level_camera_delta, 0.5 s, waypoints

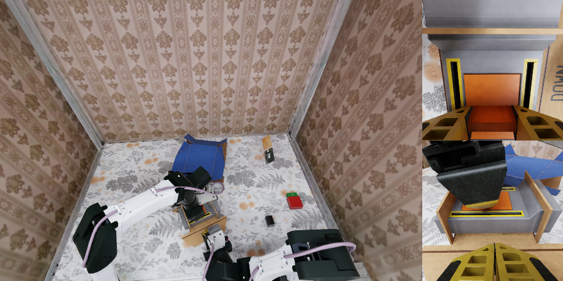R -18 783 249, -41 26 87, 91 2 42, 0. L -71 775 330, 13 99 9, 44 3 -90, 36. Camera 896, -1 74 67, 100 1 0

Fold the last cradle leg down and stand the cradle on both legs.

R500526500501500499500 L500500500500500500464
